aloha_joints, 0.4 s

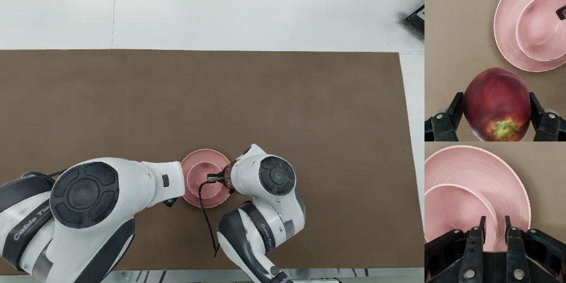R joints 24 11 10 -124 15 141 20, 460 -39 49, -2 23 -97, 8 -97 -23, 27. L joints -28 -6 -7 -121 -1 116 5, 448 138 181, 0 0 -100, -58 -81 0, 73. Camera 469 5 759, 15 -2 -99, 0 -100 2
[-0.490, -0.113, -0.123, -2.115, -0.018, 2.021, 0.079, 0.84, 0.419, 0.185, 0.177, -2.167, 0.256, 2.461, 0.346, 0.30]

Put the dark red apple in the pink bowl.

[-0.495, -0.086, -0.138, -2.098, -0.016, 2.031, 0.056, 0.38, 0.407, 0.094, 0.153, -2.156, 0.235, 2.348, 0.345, 0.40]
